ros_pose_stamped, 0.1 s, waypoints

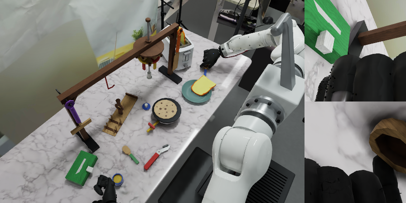R 406 -501 14, -7 16 -98, -90 -43 -1, 28, tips 16 -133 209, 30 -157 194, 12 -122 113, 25 -126 115, 25 -115 98. L 391 511 103, 75 40 -53, 49 -87 4, 82, tips -48 114 198, -42 220 199, -8 130 109, -4 126 98, 9 126 85. Camera 41 551 1052, 36 -46 -81, -79 -61 0
right_pose: {position: {x: 0.4062, y: -0.5006, z: 0.0135}, orientation: {x: -0.842, y: 0.533, z: 0.071, w: 0.051}}
right_gripper: {position: 0.0284}
right_thumb: {thumb_x: 0.0162, thumb_y: -0.1332, thumb_z: 0.2093}
right_index: {index_x: 0.0300, index_y: -0.1569, index_z: 0.1940}
right_middle: {middle_x: 0.0124, middle_y: -0.1217, middle_z: 0.1126}
right_ring: {ring_x: 0.0252, ring_y: -0.1258, ring_z: 0.1147}
right_little: {little_x: 0.0251, little_y: -0.1148, little_z: 0.0978}
left_pose: {position: {x: 0.3908, y: 0.5108, z: 0.1026}, orientation: {x: -0.843, y: -0.231, z: -0.474, w: 0.109}}
left_gripper: {position: 0.0824}
left_thumb: {thumb_x: -0.0482, thumb_y: 0.1145, thumb_z: 0.1980}
left_index: {index_x: -0.0421, index_y: 0.2196, index_z: 0.1991}
left_middle: {middle_x: -0.0085, middle_y: 0.1301, middle_z: 0.1090}
left_ring: {ring_x: -0.0039, ring_y: 0.1262, ring_z: 0.0976}
left_little: {little_x: 0.0086, little_y: 0.1258, little_z: 0.0852}

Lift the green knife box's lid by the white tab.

right_pose: {position: {x: 0.4045, y: -0.5019, z: 0.0115}, orientation: {x: -0.841, y: 0.534, z: 0.073, w: 0.046}}
right_gripper: {position: 0.0000}
right_thumb: {thumb_x: 0.0151, thumb_y: -0.1338, thumb_z: 0.2094}
right_index: {index_x: 0.0299, index_y: -0.1572, index_z: 0.1942}
left_pose: {position: {x: 0.3957, y: 0.5065, z: 0.1034}, orientation: {x: -0.846, y: -0.189, z: -0.485, w: 0.117}}
left_gripper: {position: 0.0861}
left_index: {index_x: -0.0431, index_y: 0.2204, index_z: 0.1989}
